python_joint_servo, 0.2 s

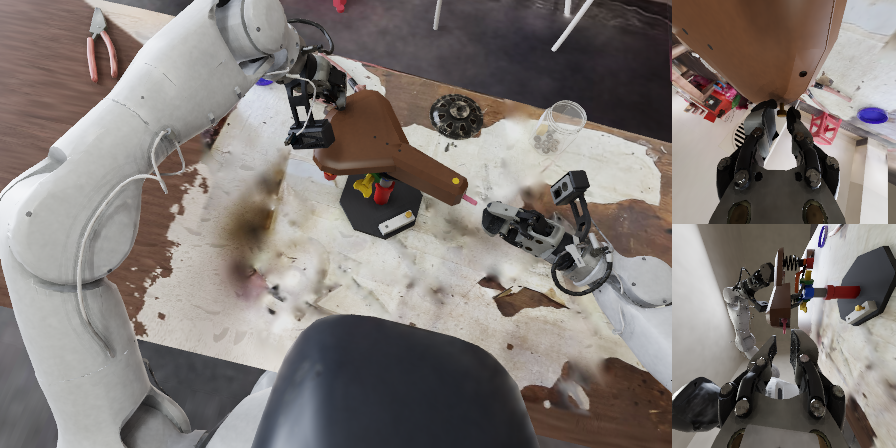R joints 44 -23 -58 -99 98 -25 46, 458 -177 217, 36 93 -2, 0 -2 -100, 18. L joints 132 72 -125 -58 96 -10 56, 603 123 250, 30 -45 -84, 0 88 -47, 12. Camera 159 27 868, 31 7 -95, 22 -98 0
right.servo_j([0.776, -0.399, -1.017, -1.734, 1.705, -0.428, 0.799])
right.gripper.move(0.018)
left.servo_j([2.312, 1.260, -2.186, -1.009, 1.671, -0.182, 0.981])
left.gripper.move(0.012)

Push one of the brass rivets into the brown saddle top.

left.servo_j([2.312, 1.255, -2.187, -1.031, 1.669, -0.182, 0.962])
left.gripper.move(0.000)
